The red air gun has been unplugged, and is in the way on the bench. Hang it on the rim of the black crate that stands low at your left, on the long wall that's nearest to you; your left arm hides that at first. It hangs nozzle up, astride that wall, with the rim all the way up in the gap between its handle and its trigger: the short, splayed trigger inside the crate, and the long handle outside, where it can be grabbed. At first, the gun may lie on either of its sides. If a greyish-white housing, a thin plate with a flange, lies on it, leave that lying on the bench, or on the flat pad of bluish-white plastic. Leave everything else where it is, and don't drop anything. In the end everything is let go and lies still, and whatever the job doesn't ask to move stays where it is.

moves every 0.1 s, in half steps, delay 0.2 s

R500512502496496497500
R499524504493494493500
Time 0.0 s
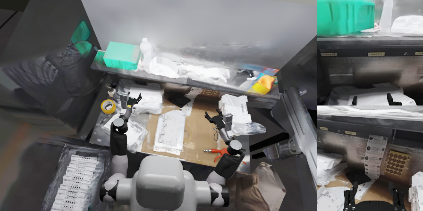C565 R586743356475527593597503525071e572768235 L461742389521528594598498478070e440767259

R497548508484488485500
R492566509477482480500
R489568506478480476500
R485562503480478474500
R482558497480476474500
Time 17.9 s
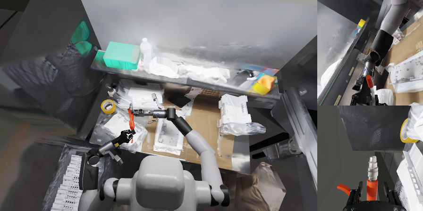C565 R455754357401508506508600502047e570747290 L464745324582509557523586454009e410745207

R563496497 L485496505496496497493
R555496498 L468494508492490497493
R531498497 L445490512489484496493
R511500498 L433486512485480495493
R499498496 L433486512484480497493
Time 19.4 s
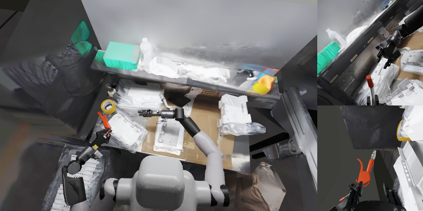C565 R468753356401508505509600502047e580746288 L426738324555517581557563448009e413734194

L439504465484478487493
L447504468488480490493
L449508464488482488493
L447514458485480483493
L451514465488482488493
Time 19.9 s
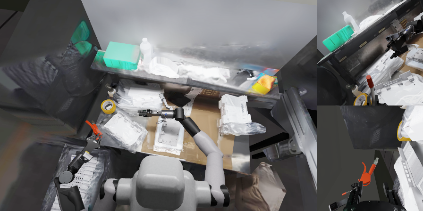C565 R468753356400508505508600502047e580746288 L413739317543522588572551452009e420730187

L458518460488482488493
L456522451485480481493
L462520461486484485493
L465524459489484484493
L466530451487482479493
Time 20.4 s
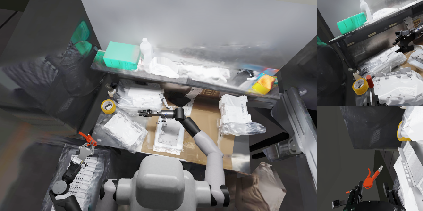C565 R468753356400508505508600502047e580746288 L402743307532527591585534460009e428725181

L471526460489484484493
L476528461489486482493
L476536451486484475493
L480530462489488484493
L488534463489488482493
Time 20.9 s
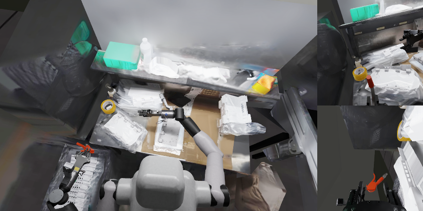C565 R468753356400508505508600502047e580746288 L395749297525531592594515469009e434722178

L490544455487486473493
L490536464489488480493
L496536467491490480493
L501546460489488474493
L500536467489490480493
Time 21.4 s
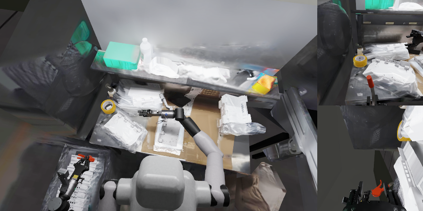C565 R468753356400508505508600502047e580746288 L393758288522536591598496478009e439719176

L504536468491490480493
L511548461489490472493
L508540469492492478493
L511536475493494481493
L515538474492492478493
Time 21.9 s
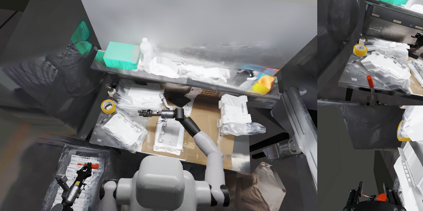C565 R468753356400508505508600502047e580746288 L394768280522540589596474488009e442717175

L514540470490492478493
L507522483494496487493e496486497
L506518487496498489493e492488497
L509520485496498489493
L511522486496496489493
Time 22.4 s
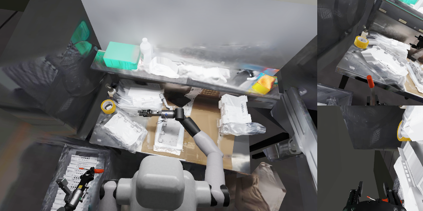C565 R468753356400508505508600502047e580746288 L396776275523542588591459495009e443716174

L508516489497496491493
L506512491497498491493
L504512491497498491493e492492499
L505512493497498493493
L506512491497498495493
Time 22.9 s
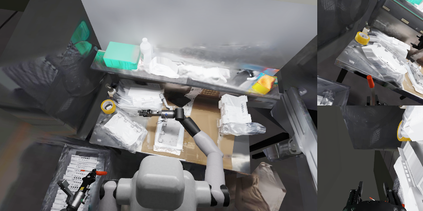C565 R468753356400508505508600502047e580746288 L398780272524542587588452498009e443715174

L505510493497500493493
L501508494
hold
hold
hold
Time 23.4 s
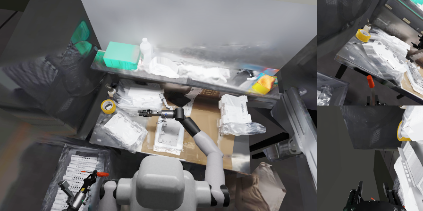C565 R468753356400508505508600502047e580746288 L399782270525543586586449500009e441715174

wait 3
L496514501
L489528502500502498493
L483550503500504498493
L479564504500506498493
L481558505
L485560505
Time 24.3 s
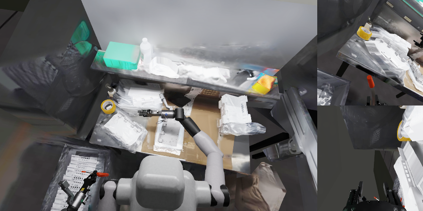C565 R468753356400508505508600502047e580746288 L397789270528543586585447499009e437719176

L489568504e462528522
L491560503e462520520
L492560501
L491560503
L493554503
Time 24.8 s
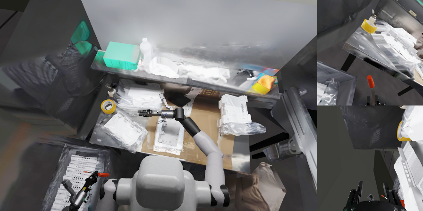C565 R468753356400508505508600502047e580746288 L393805271529542586585447498009e429726181

L495532503
L495526503e475506514
L498526502e471504513
L498530500
L498520500
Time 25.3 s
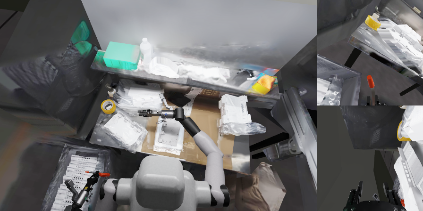C565 R468753356400508505508600502047e580746288 L392815272529542586585447497009e425732185

L498514502
L498514502
L498516502e480502511
L500516502e478498510
L500518498
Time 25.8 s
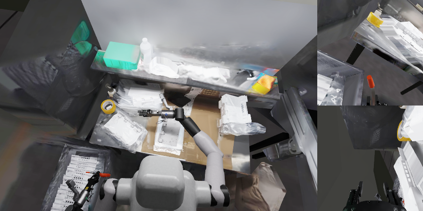C565 R468753356400508505508600502047e580746288 L391819272529542586585447498009e422733188

L498512498
L498504502
hold
hold
hold
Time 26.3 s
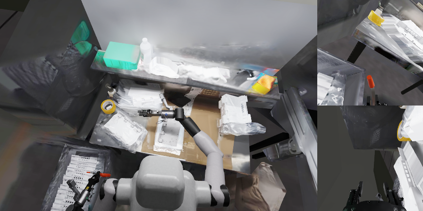C565 R468753356400508505508600502047e580746288 L391822272529542586585447498009e420734189

L500500500502502500535
L500500500500502500535
L500502500500500500528
L500500498500500500508
hold
hold
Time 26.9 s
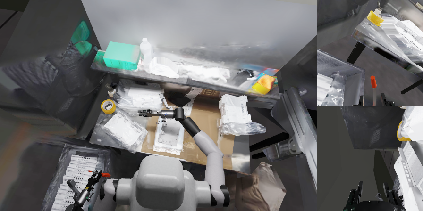C565 R468753356400508505508600502047e580746288 L391822272530542586585447497042e419734189

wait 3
L499496496
L498492489
L490480476
L486472467
L483468458e487460483
L483464456e485456483
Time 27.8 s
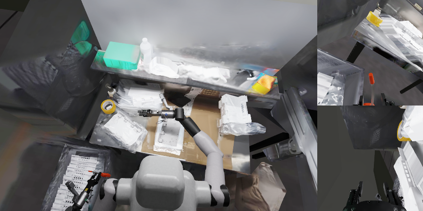C565 R468753356400508505508600502047e580746288 L390819268530542586584447496042e419732188

L493480470
L496494491
L497498504
L499498504
L499498504
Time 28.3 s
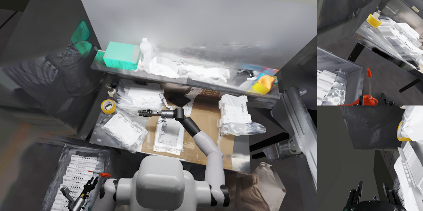C565 R468753356400508505508600502047e580746288 L388814261530542586585447497042e418725185

L497498504
hold
hold
hold
hold
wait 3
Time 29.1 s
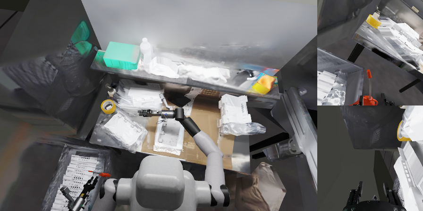C565 R468753356400508505508600502047e580746288 L388814262530542586585447497042e418726185

hold
hold
hold
hold
hold
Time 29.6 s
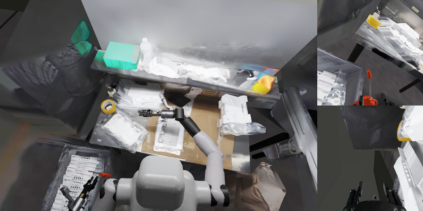C565 R468753356400508505508600502047e580746288 L388814262530542586585447497042e418726185

hold
hold
hold
hold
hold
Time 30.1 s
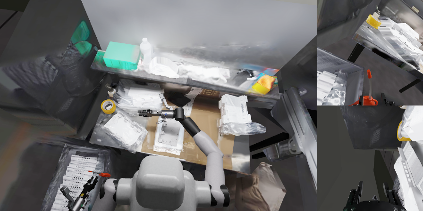C565 R468753356400508505508600502047e580746288 L388814262530542586585447497042e418726185

done
